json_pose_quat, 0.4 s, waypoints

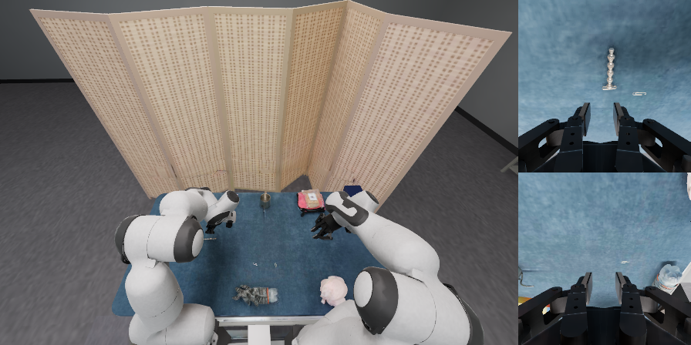R 410 -269 218, -5 51 -86, -100 -10 0, 28. L 464 291 104, -5 50 -87, -100 -9 1, 28. Camera -89 -21 1150, 69 4 -72, 6 -100 0
{"right": {"position": [0.410, -0.269, 0.218], "rotation": [0.181, -0.714, 0.647, 0.198], "gripper": 0.028}, "left": {"position": [0.464, 0.291, 0.104], "rotation": [0.171, -0.714, 0.651, 0.193], "gripper": 0.028}}

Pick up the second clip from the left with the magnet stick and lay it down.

{"done": true}
